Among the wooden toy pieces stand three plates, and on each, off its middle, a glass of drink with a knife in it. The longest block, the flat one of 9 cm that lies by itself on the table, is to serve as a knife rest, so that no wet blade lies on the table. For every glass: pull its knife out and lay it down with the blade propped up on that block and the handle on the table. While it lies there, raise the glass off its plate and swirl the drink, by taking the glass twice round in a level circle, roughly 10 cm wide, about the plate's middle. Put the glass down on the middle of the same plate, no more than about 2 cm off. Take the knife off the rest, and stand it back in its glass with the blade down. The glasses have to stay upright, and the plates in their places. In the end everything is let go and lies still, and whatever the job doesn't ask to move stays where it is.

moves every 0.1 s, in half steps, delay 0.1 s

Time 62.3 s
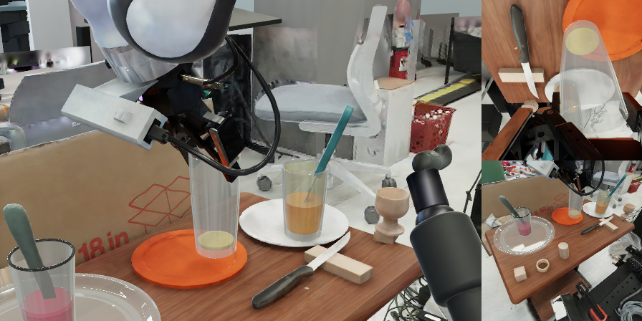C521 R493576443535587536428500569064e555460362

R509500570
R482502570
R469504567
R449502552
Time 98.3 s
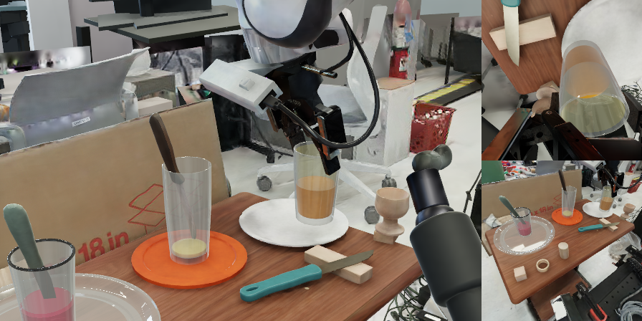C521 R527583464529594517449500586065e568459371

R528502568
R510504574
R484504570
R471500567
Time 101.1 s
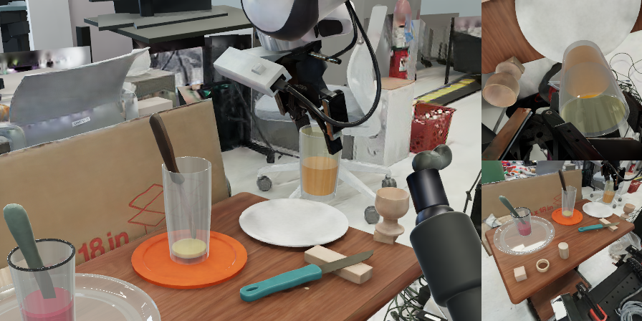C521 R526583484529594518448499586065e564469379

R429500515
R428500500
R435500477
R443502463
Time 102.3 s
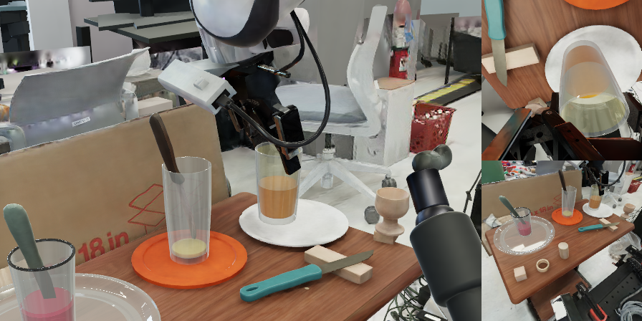C521 R515583461529594517448501586065e562462371

R571500512
R566502525
R539502546
R518500555
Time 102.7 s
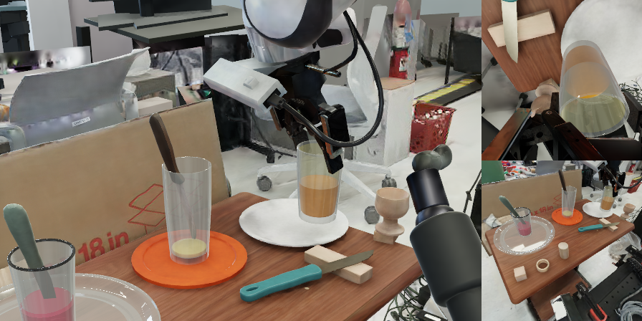C521 R528583465529594517448500586065e566460371

R480504555
R462506543
R464506525
R472508508
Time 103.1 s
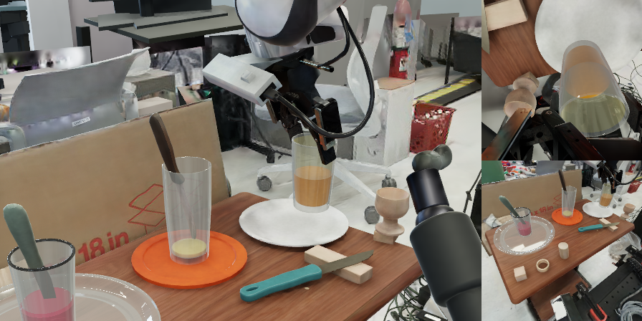C521 R523584474529594518448500586065e564464375

R479512501e479514501
R474516498e475514501
R482510500
R493510503
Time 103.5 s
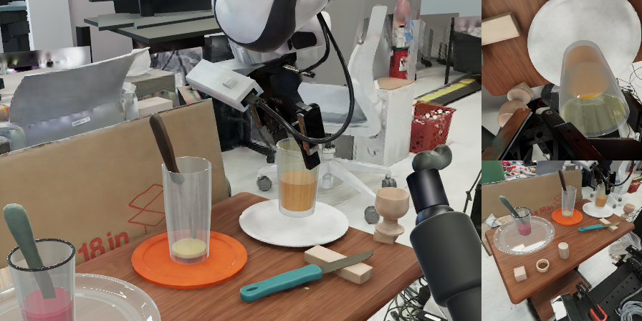C521 R518586473529594517448500585065e561467376

R503512507
R497518503
R495518503
R497512503
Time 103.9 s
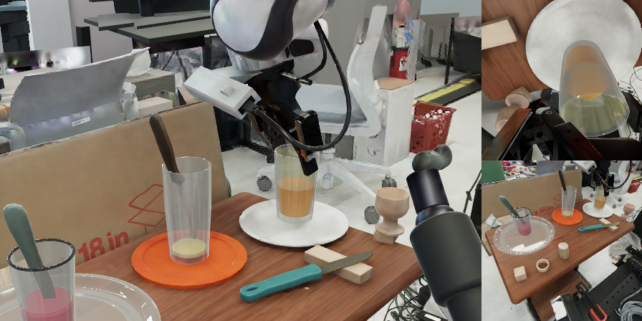C521 R519589473529594517448500586065e560468376

R497510503
R499512504
R499510504
R499504504
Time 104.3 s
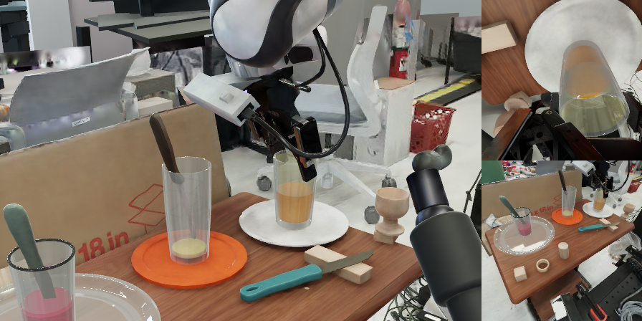C521 R519591473529594517448500586065e559469377

hold
hold
hold
hold
hold
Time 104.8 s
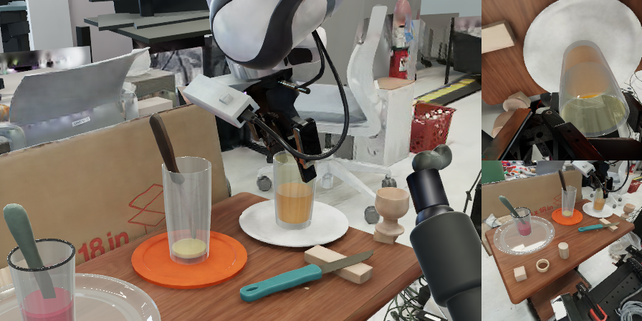C521 R518591473529594517448500586065e559469377

hold
R500502500500500500523
R500502500500500500523
R500502500500500500523
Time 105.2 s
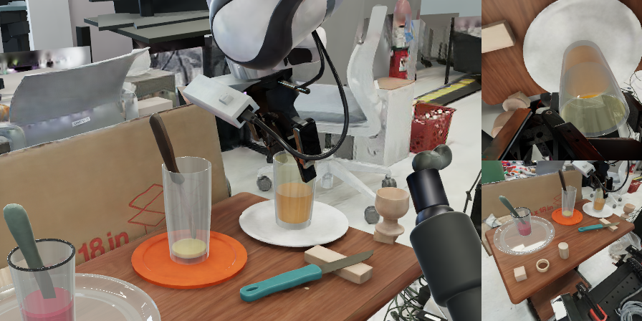C521 R518591473529594518448500586074e559469377

R500502500500500500514
R497488497500500500505
R493476494
R490458481
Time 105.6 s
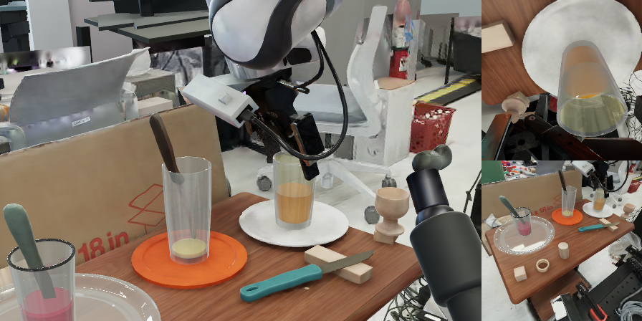C521 R518589474529594518448499585088e559468376

R488450471498502502500
R491458449497504505500
R498468436495504505500
R502486425495504505460
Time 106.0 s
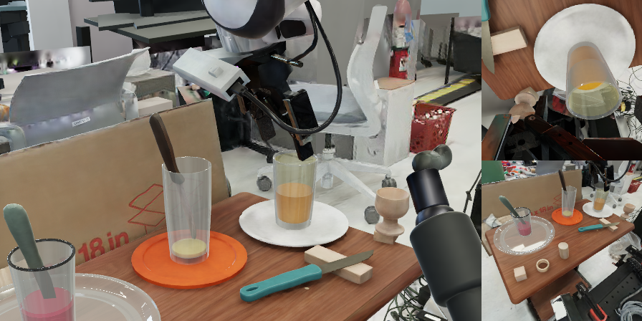C521 R516580465528595516450500586088e562462371

R498492426496502507460
R500502426496502507460
R502508425497502505469
R500514426497502503478
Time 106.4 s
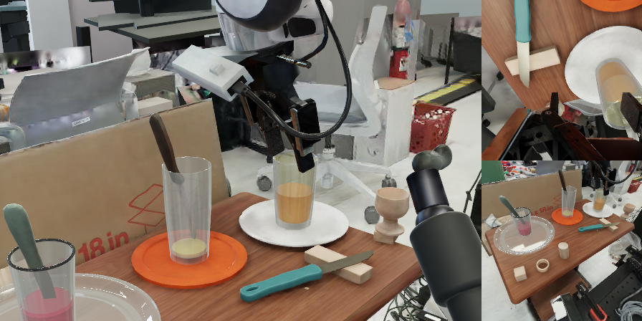C521 R516580451524596513451500587057e566456364

R498516428499500504488
R499520430500502502500
R499522432
R494532437503504497500
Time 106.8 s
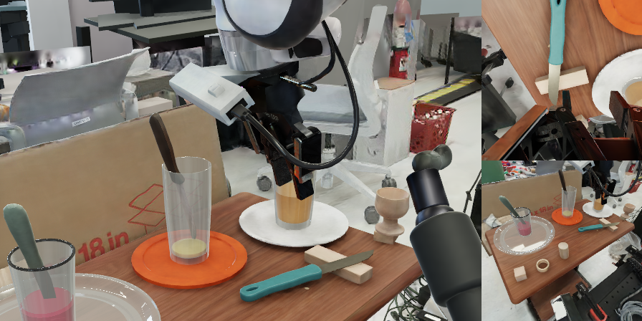C521 R515584437523596512453500588044e567452359

R490534443
R493522466
R490522479500504500500
R489526487
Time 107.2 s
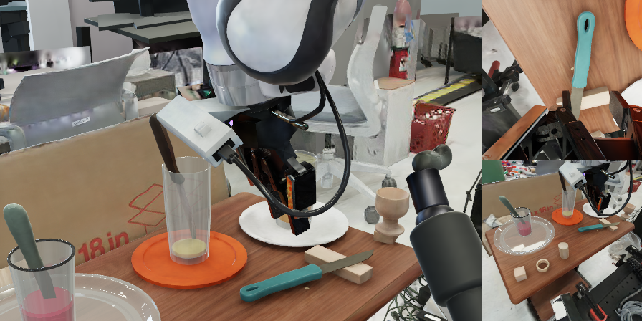C521 R513589429525596513455499589044e565453358

R484532482
R485524486500502500500
R491514496
R490514500
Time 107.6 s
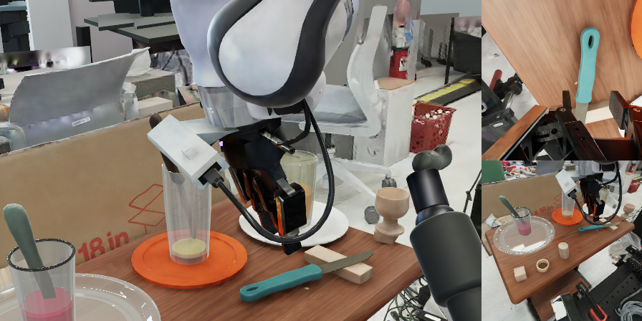C521 R510594427525596513456500590044e562455359

R488514499500502500500
R490512500
R492510500500502500500
R492512498
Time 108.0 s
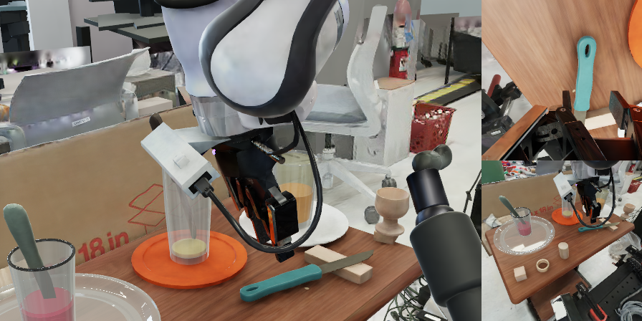C521 R508597427526596513457499590044e560456361

R492512498
R494506499
hold
hold
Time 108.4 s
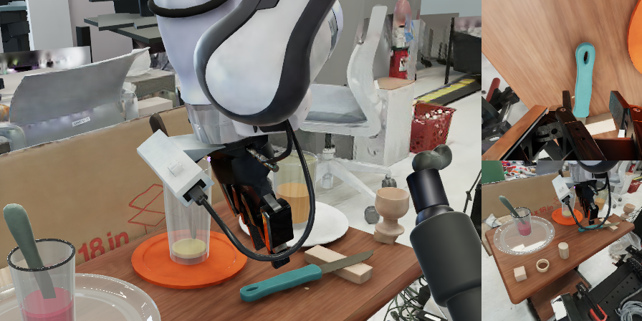C521 R507599427526596513458499591044e559457361

hold
hold
R506520499
R512540503
R513550505
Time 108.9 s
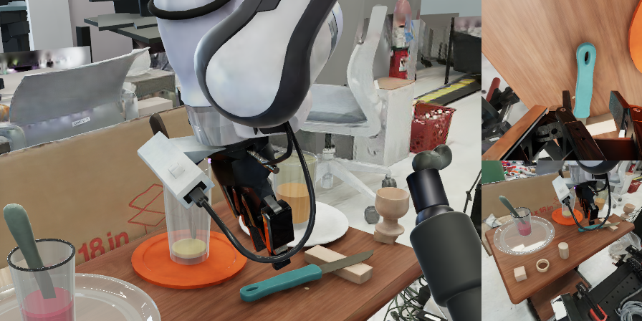C521 R508602427526596512458500591044e558459363

R512544509500502502500
R507528506
R505522505
R502514502500500500460
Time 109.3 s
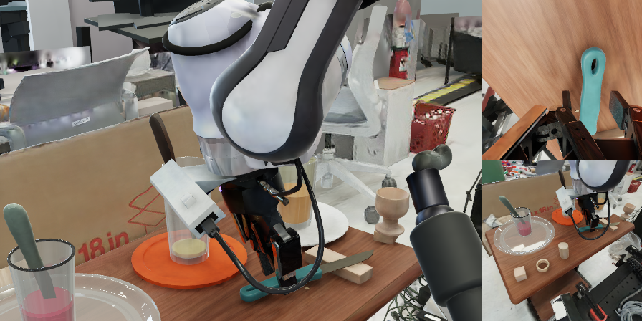C521 R511609428526596511458500591044e556462366

R501508504500500500460
R499502504500500500460
R500502502500500500468
R500502502500500500478
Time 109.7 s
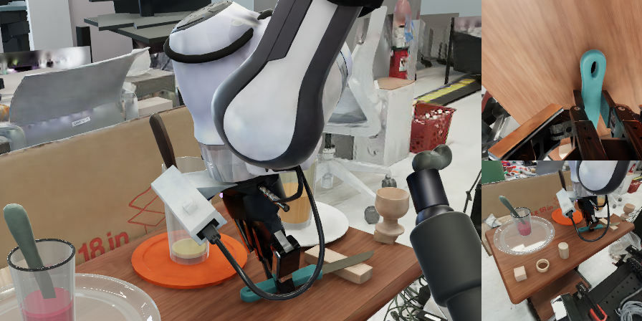C521 R511610428526596511459500591021e556462366

R500500500500500500480
R500490500500500500480
R500478500500500500480
R503458497500498502490
R507448489497498505490
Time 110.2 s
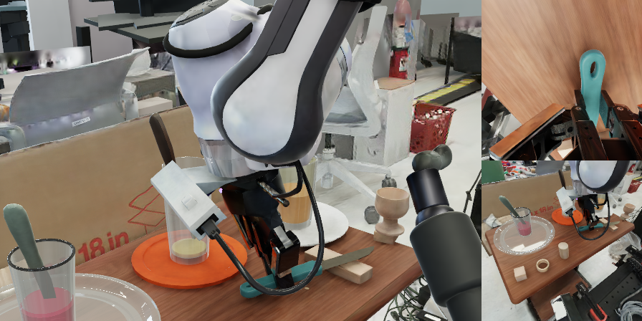C521 R510607428525596512458500591021e559460364

R516420483491498514490
R522398482487496524490
R520382492483494531490
R515388497480496533490
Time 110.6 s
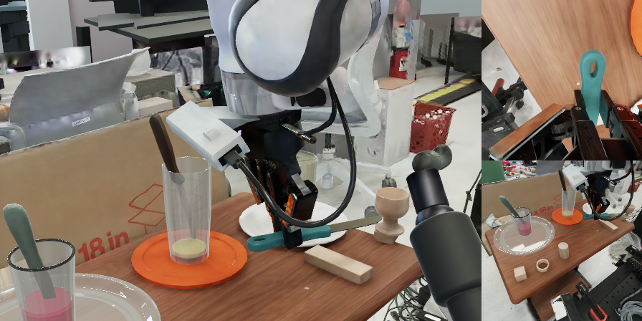C521 R514587427511599505456500590021e570451357

R503402515478496534490
R498406526480496536490
R494414538480498536490
R491422541480498536490
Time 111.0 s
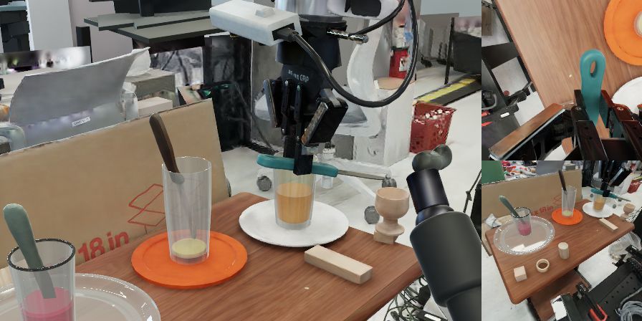C521 R514567432486599491454501589021e580445351

R487432548480498536490
R486438554480498536490
R483448558478496534490
R481452559480496534490
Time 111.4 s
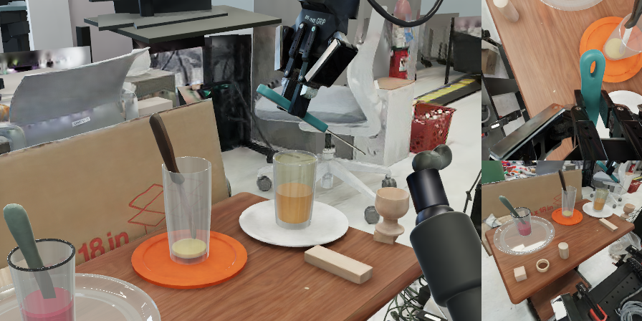C521 R512554443462590478453502588021e582447357

R481460559480496536490
R483466556480498536490
R484472554480498534490
R485478550483498531490
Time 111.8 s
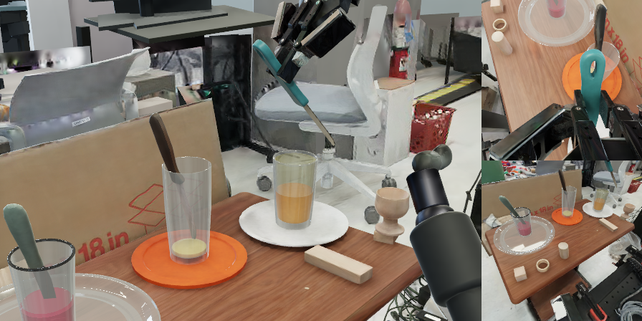C521 R509548454442574465451503587021e582454370

R489484532489498522490
R492488527492498519490
R491488523492498519490
R494490525490498518490
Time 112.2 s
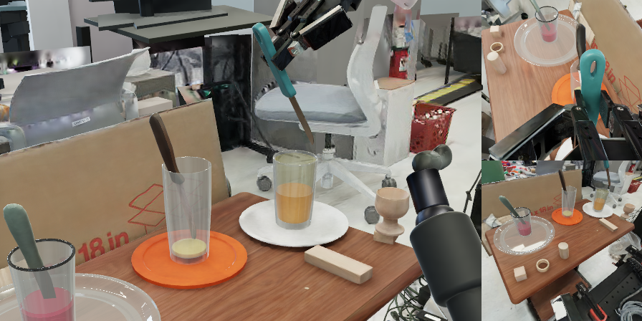C521 R507545460432561459450502586021e583461379

R499496522493498515490
R494492517495498511490
R493490513496500509490
R497496514493500511490
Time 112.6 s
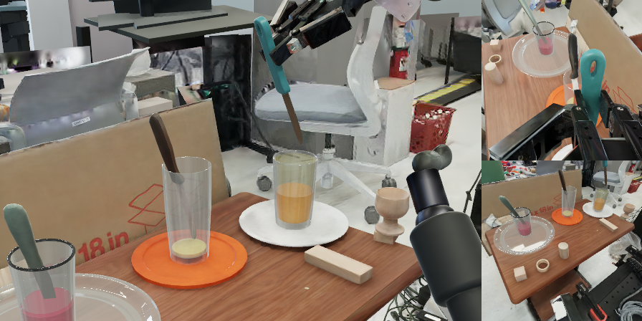C521 R507545464428554456449502586021e584466385

R501498515493500511490
R501498515496498509490
R498494508
R496494501
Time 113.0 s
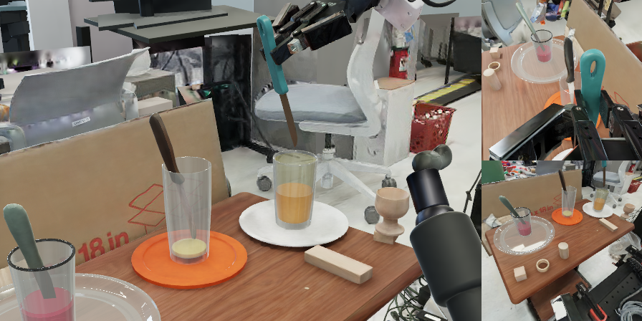C521 R507546466426548454448502586021e585470388

R498494500
R498496500
R500496500
R500496500
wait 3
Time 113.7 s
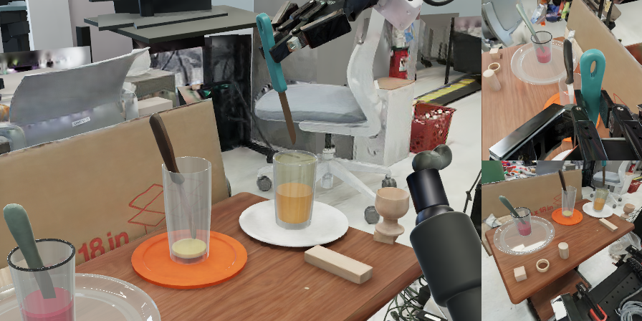C521 R507545466425548454448502586021e585470389

hold
R500508500
R500516500498502500490
R503536503
R505550507
R506560508
R506560508
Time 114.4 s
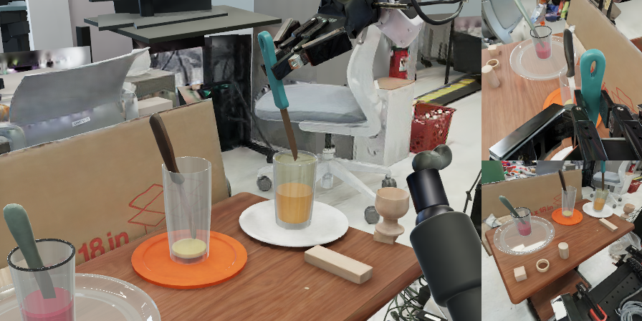C521 R508554466425548454449503586021e585473391

R506556508
R506552508
R505534505
R503528505
